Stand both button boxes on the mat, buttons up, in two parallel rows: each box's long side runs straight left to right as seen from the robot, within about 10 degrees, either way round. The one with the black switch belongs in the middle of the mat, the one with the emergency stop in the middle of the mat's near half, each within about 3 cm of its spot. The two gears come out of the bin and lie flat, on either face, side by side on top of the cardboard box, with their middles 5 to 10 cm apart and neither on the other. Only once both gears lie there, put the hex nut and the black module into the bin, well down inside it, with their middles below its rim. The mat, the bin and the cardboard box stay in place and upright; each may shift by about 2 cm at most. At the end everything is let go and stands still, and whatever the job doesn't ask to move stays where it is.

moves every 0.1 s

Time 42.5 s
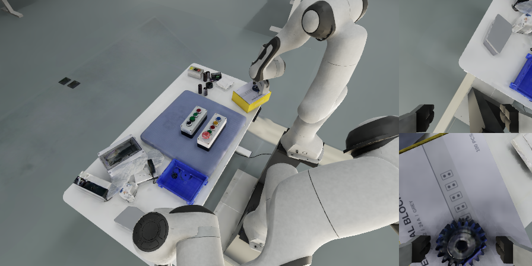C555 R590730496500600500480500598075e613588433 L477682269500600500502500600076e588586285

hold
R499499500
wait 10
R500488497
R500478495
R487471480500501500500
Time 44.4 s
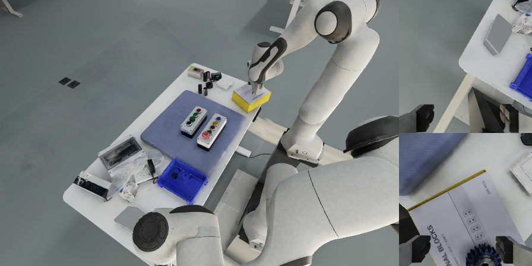C555 R577722484499600500488499599075e618584422 L477682269500600500502500600076e588586285

R444482424499505499500
R446484426500505498500
R448484428500505498500
R449484429500505498500
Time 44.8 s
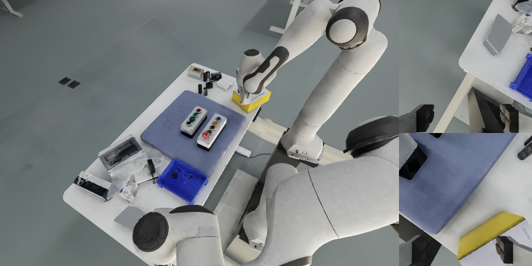C555 R557719462499600500495500600075e618583414 L477682269500600500502500600076e588586285

R450484430500506498500
R449484431500506499495
R446483432500507499495
R443483433499507499490
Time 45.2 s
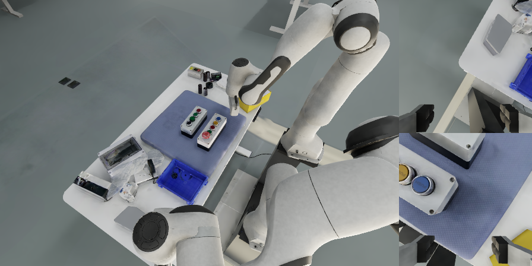C555 R541715441498600501502499600066e617582409 L477682269500600500502500600076e588586285

R442484433499507498490
R440486433499507498495
R439490433498507497505
R437494433498507497500
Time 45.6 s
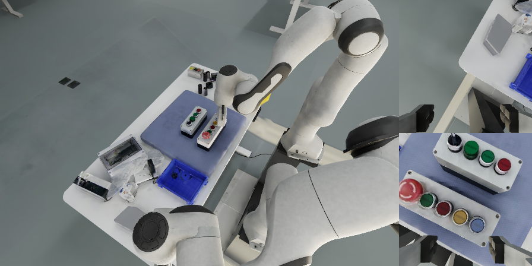C555 R527710422497600501509499600059e615583406 L477682269500600500502500600076e588586285

R436497434498507496500
R435498436499507496506
R434499437500506496500
R433499437501506496500
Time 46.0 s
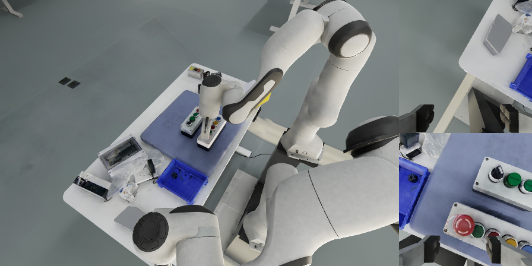C555 R507706398497600499518502598053e603586406 L477682269500600500502500600076e588586285

R432500437501506496500
R432505437502506496500
R431509437502506497500
R432522438502506497500
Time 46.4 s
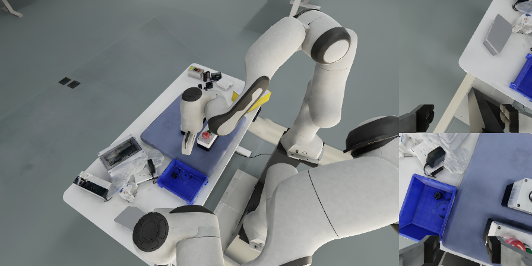C555 R489704378497600497525503597053e589593405 L477682269500600500502500600076e588586285

R433533440503506497500
R440552450503505497500
R446567460504505497500
R459574476505503497500
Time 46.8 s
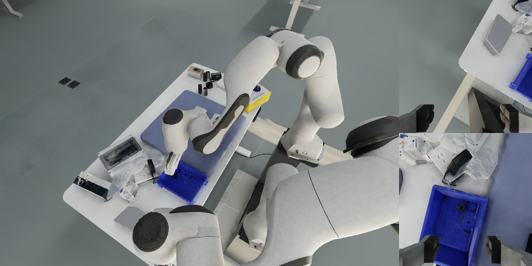C555 R475715360499600495531505595053e572605401 L477682269500600500502500600076e588586285

R469574488505502498500
R478561498505500499500
R484547503505499501500
R488528505506499502500
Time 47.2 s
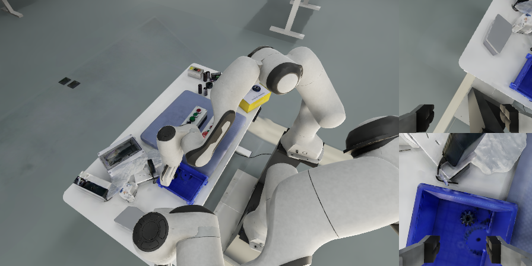C555 R471733358502600495534504594053e562618399 L477682269500600500502500600076e588586285

R490514505506498502500
R491506504506498502500
R492503504506498502500
R493504504506498502500
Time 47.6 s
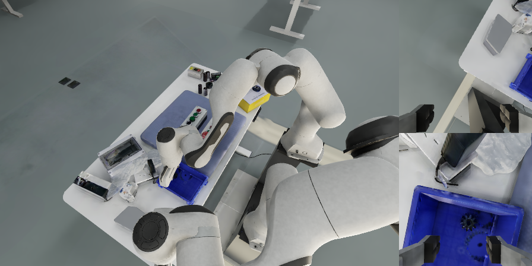C555 R470734357501600495534505594053e561619398 L477682269500600500502500600076e588586285

R495505505506498501500
R496505504505499501500
R497504502503499500500
R498503501
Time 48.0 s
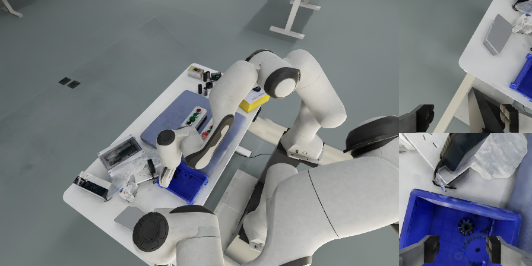C555 R469735358499600500532501595053e561620397 L477682269500600500502500600076e588586285

hold
hold
hold
hold
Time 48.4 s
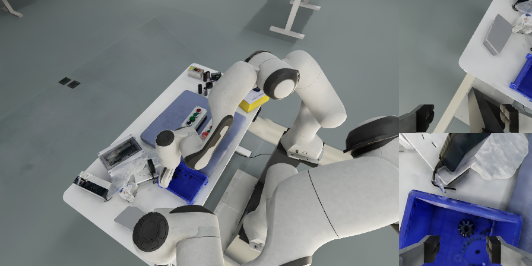C555 R468736359500600500532500595053e560621397 L477682269500600500502500600076e588586285

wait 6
R501504500
R500508500
R499515500
R498522500
R497525500
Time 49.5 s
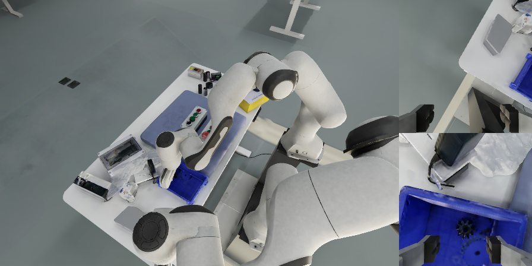C555 R469739359502600500532499595053e559622396 L477682269500600500502500600076e588586285

R495527500
R494524499
R494520499
R495515498
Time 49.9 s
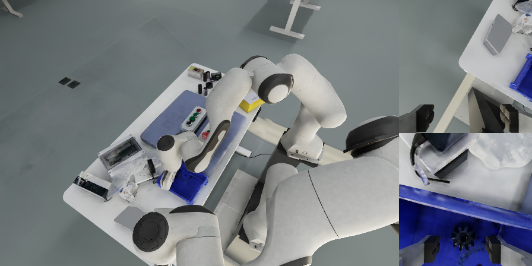C555 R470745359503600500532499595053e557626396 L477682269500600500502500600076e588586285

R496511498
R497507498
R497505499
R497504499
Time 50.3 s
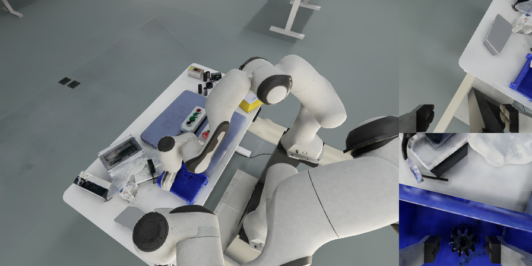C555 R470747359503600500532499595053e557627396 L477682269500600500502500600076e588586285

R497503499
R497503499
R497503498
R498503499500500502495
R500502499500500501495
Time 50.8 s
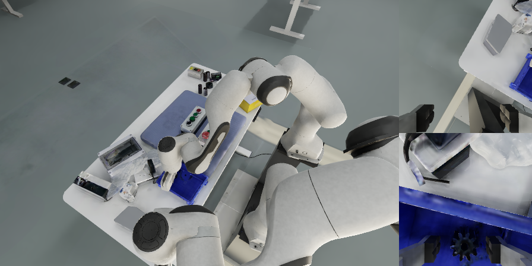C555 R469747359501600500532500595052e557627396 L477682269500600500502500600076e588586285

R500501500500500501492
R500499500500500500492
R500499501500500500492
R501499501500500500492
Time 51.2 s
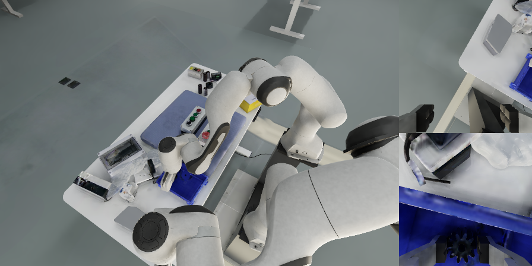C555 R469748359500600500532500595032e557628396 L477682269500600500502500600076e588586285

R501499501500500500492
R501499500500500500492
R501499500500500500492
R501499500500500500495
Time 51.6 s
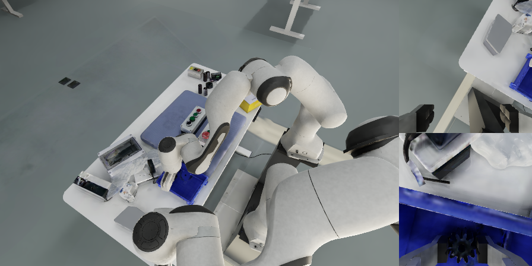C555 R469748359500600500532500595029e557628396 L477682269500600500502500600076e588586285

R502496500500500500495
R503494501500500500506
R503487501
R504480501
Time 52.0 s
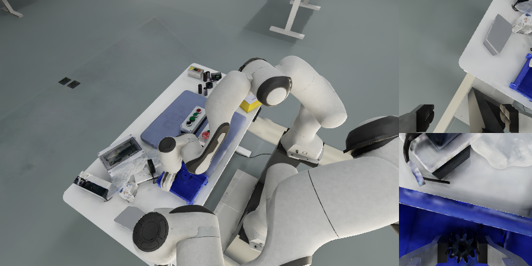C555 R469748359500600500532500595029e557628396 L477682269500600500502500600076e588586285

R504471501
R505464501
R508463501
R510464501
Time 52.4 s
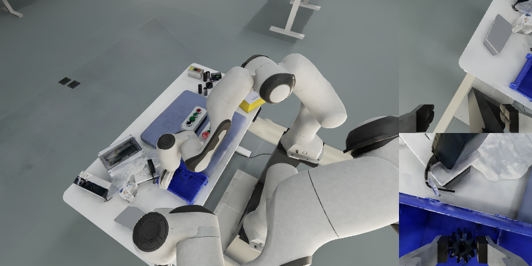C555 R467741359497600500532501595029e558624396 L477682269500600500502500600076e588586285

R512471501500501497500
R512477500499501497500
R512485500499501496500
R512489500499501496500
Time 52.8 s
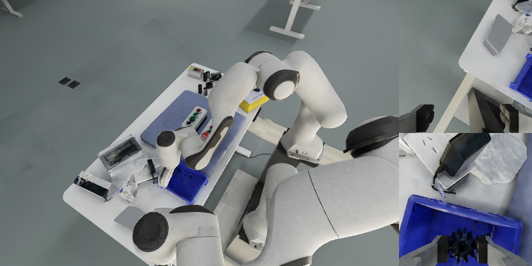C555 R467736359497600501532500595029e560621396 L477682269500600500502500600076e588586285

R511492500499501496500
R510492499498501497500
R510492499498500497500
R510491499498500497500
R509492499498501497500
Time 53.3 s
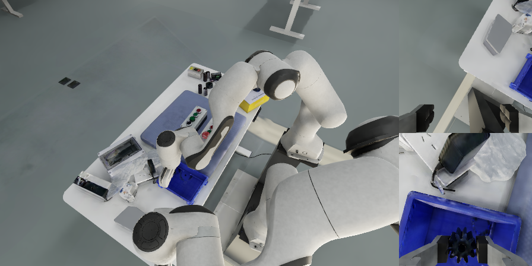C555 R468736359499600501532499595029e561620396 L477682269500600500502500600076e588586285

R507493500
R504495501
R502499501
hold
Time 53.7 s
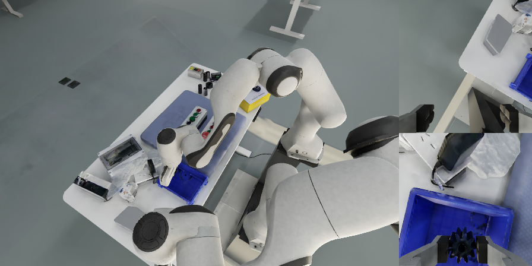C555 R470734359500600500534500594029e562618397 L477682269500600500502500600076e588586285

R499502500
R498502499
R497502499
R497501499
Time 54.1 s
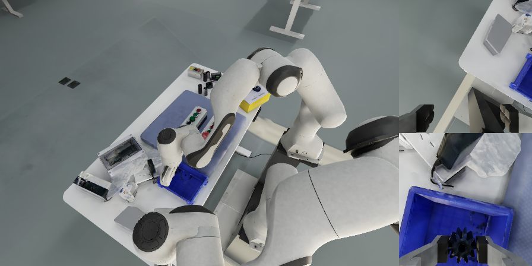C555 R470734359501600500533500594029e562618397 L477682269500600500502500600076e588586285

R497501499
R497501499
R497501499
R497501499
R498489500
R499477501
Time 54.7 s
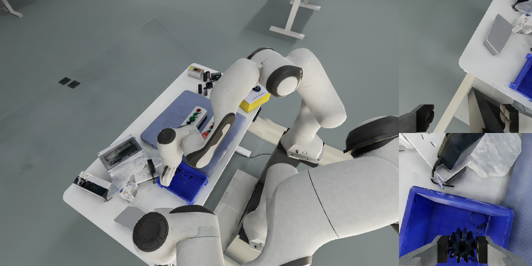C555 R470734359501600500533500595029e562618397 L477682269500600500502500600076e588586285

R505457508
R512440516
R528433532501499500500
R543433547
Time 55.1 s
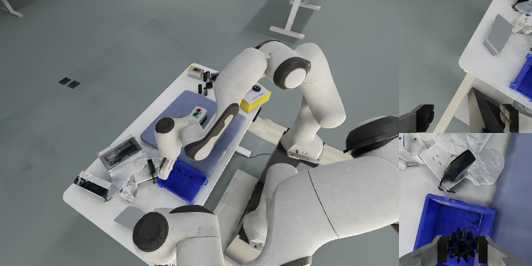C555 R470719363499600498532502595029e568610399 L477682269500600500502500600076e588586285

R559448560502498499500
R569462569502498499500
R574478572502498499500
R574488572
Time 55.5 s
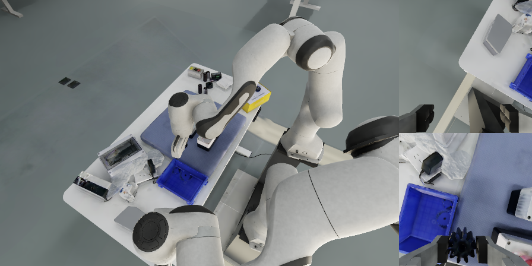C555 R483708379501600499530501595029e582597405 L477682269500600500502500600076e588586285

R573496571501498501500
R571500570
R570501569501498502500
R568500570501499503500
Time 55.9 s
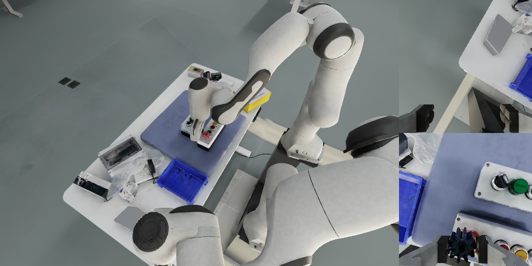C555 R504709403503600498527501596029e597588408 L477682269500600500502500600076e588586285

R567499570502499503500
R567499570502499503500
R566498569502499503500
R566498568502499503500
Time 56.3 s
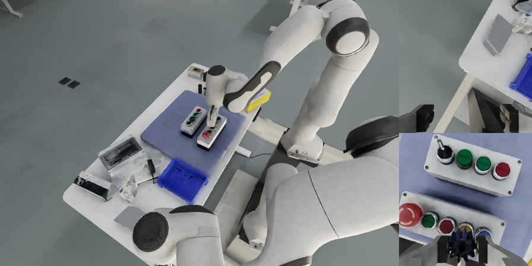C555 R522710424503600499525501597029e609584409 L477682269500600500502500600076e588586285

R565498568501499503500
R564499567501499503500
R562499567501499503500
R560500567501499503500
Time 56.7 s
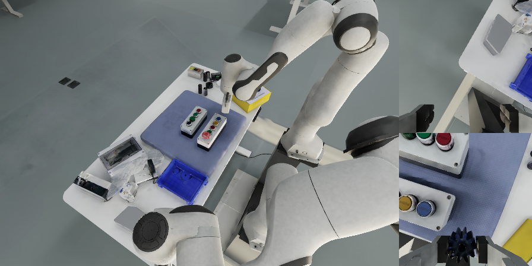C555 R540712445502600498523501597029e617582410 L477682269500600500502500600076e588586285

R559500567502499503500
R559500567502498502500
R560502567502498502500
R560503568503497501500
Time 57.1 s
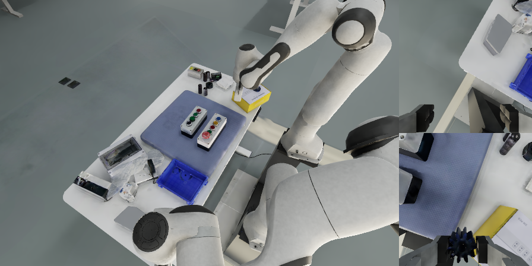C555 R557713466500600497522503597029e621582413 L477682269500600500502500600076e588586285

R557511564503497501500
R553520561503497500500
R539532545503498499500
R527542532502498498500
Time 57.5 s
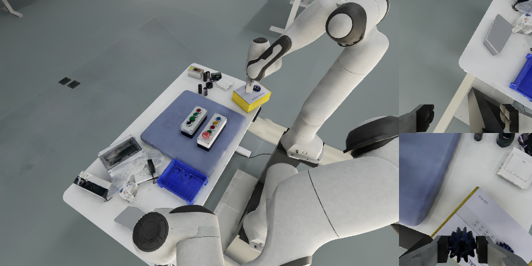C555 R572716482498600499520501598029e622583418 L477682269500600500502500600076e588586285

R512543518
R503539510
R498530508
R496522508
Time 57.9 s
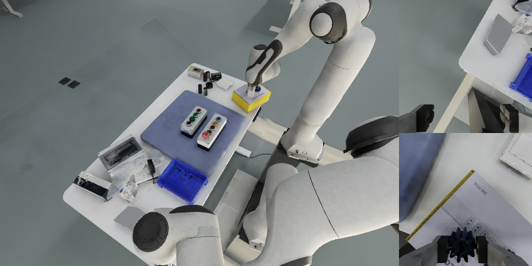C555 R576726484500600499519501598029e614586425 L477682269500600500502500600076e588586285

R494515507
R494511506
R496508503
R499506500
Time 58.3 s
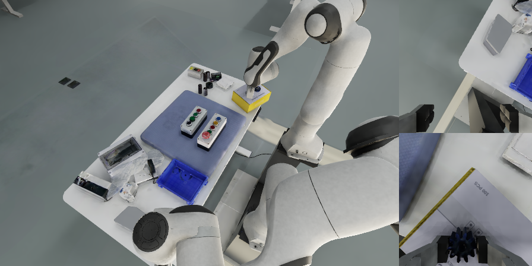C555 R575728485500600499519501598029e611587427 L477682269500600500502500600076e588586285

R499505501501500500527
R499504501502500501527
R499504501502500501518
R499505500
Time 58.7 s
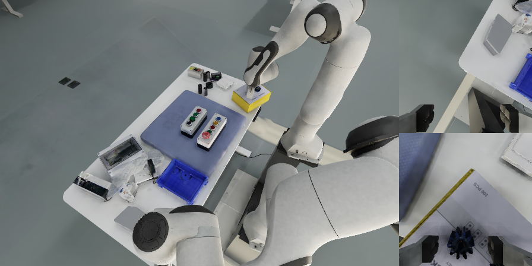C555 R575728485500600499519501598056e611587427 L477682269500600500502500600076e588586285

R500505500
R500505499
R501505499
R501504499
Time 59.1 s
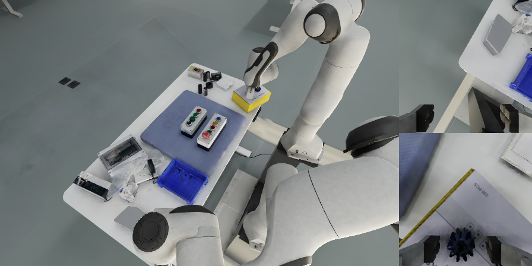C555 R575729485500600500519500598053e611587428 L477682269500600500502500600076e588586285

R501503500
R500501500
hold
hold
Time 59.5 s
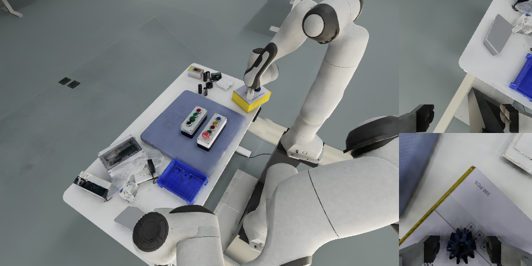C555 R575730485500600500519500598053e610587428 L477682269500600500502500600076e588586285

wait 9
R500488500
R501478499
R487474514500498500500
R475472529499495499500
R459479550499492499500
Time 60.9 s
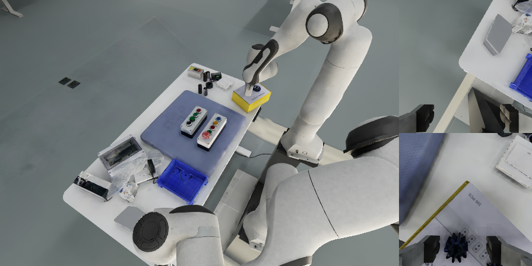C555 R572726487498600501518500598053e612586427 L477682269500600500502500600076e588586285

R448488565499489498500
R441499574499488497512
R437511578498488496512
R436518580498488496508
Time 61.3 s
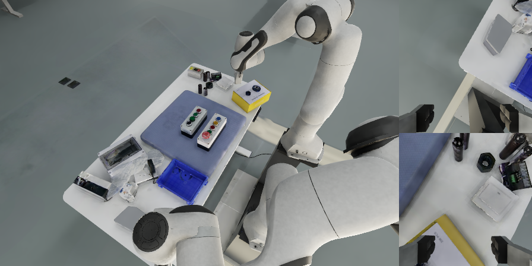C555 R554719508497600502505498600064e604591434 L477682269500600500502500600076e588586285

R436521581498488496500
R438520580498489497500
R440518579498489497500
R448522570498490498500
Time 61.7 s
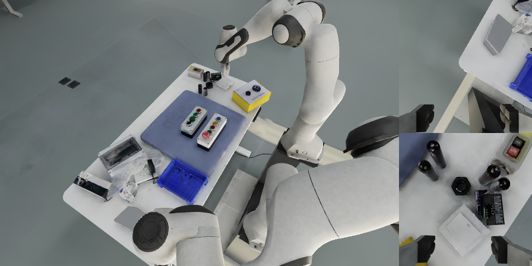C555 R537722528499600502493498600064e592604447 L477682269500600500502500600076e588586285

R455527561498492498500
R470533543498495498500
R482535528498497498500
R492526516
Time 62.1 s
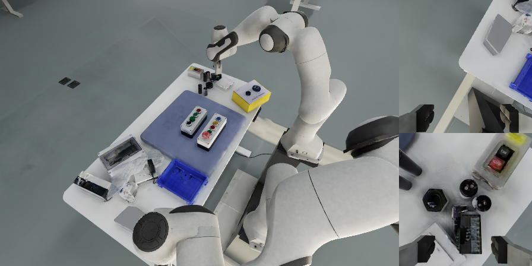C555 R528731540499600501488499599064e585617456 L477682269500600500502500600076e588586285

R497514510
R498503507
R499498506
R500497505
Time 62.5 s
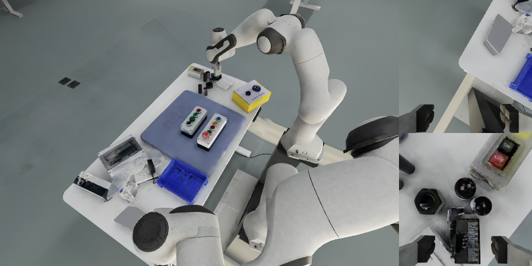C555 R527734541499600500487499599064e584620458 L477682269500600500502500600076e588586285

R501498504
R501499504
R501500503
R500502502
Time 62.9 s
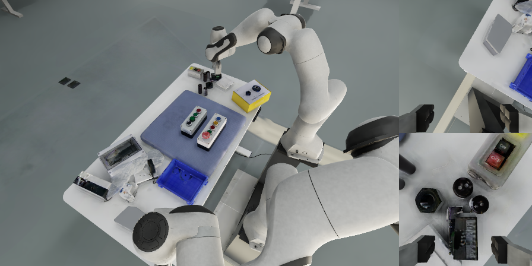C555 R527732542500600499487501599064e585620458 L477682269500600500502500600076e588586285

R499503501
R499503500
hold
hold
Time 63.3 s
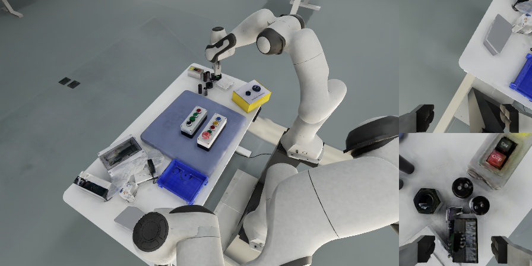C555 R527734542500600499487501599064e584621458 L477682269500600500502500600076e588586285

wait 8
R501503500
R501507501
R501514502
R500521503
R500525504
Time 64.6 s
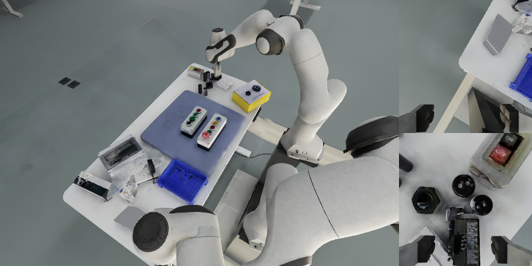C555 R527736541501600498487502599064e584622459 L477682269500600500502500600076e588586285

R498526505
R498523505
R497519505
R498514504
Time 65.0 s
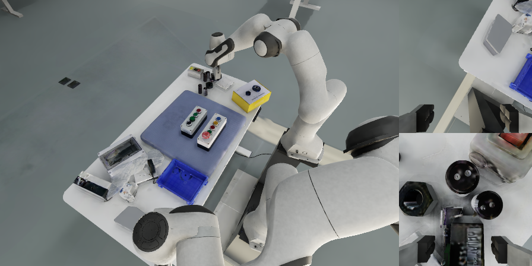C555 R528742541501600498487502599064e582626460 L477682269500600500502500600076e588586285

R498511503
R499508502
R499506501
R499504501
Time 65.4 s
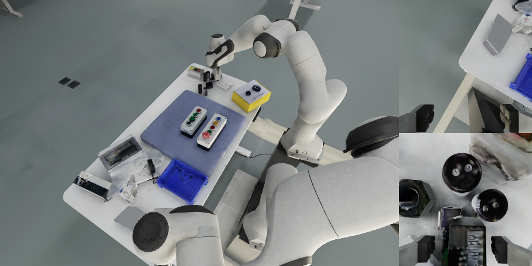C555 R528744541501600498487502599064e582627461 L477682269500600500502500600076e588586285

R499504501
R499503501
R499503502
R499503502502500501495
R500503501501500501495
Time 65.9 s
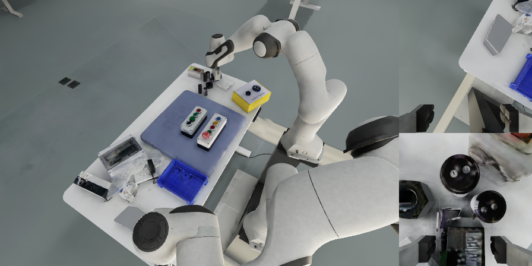C555 R528744542501600499487501599058e582627461 L477682269500600500502500600076e588586285

R500502500501500501492
R500501499501500500492
R501500499500500500492
R501499499500500500492
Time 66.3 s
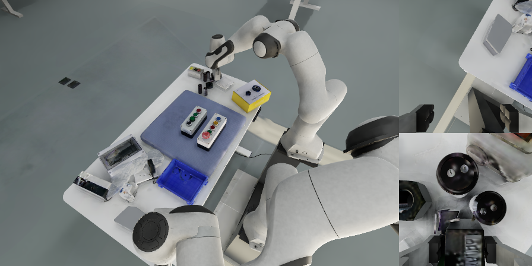C555 R527745542500600500487500599043e582627461 L477682269500600500502500600076e588586285

R501499499500500500495
R501499499500500500492
R501499498500500500495
R501499498500500500495
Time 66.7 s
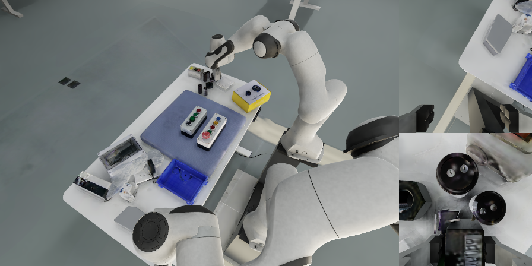C555 R527745542500600500487500599042e582627461 L477682269500600500502500600076e588586285

R501499496500500500506
R500498493
R500495491
R500492490
R500484490
